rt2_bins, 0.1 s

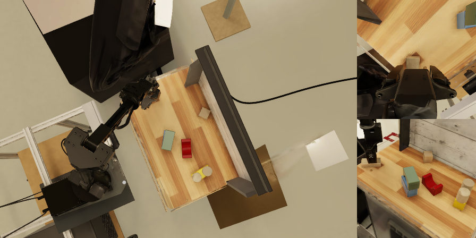R 252 178 46, 1 -1 -100, -68 -73 0, 50. Camera 265 -16 1220, 3 8 -100, 92 -39 0

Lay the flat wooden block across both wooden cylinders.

0 128 130 124 128 128 127 0
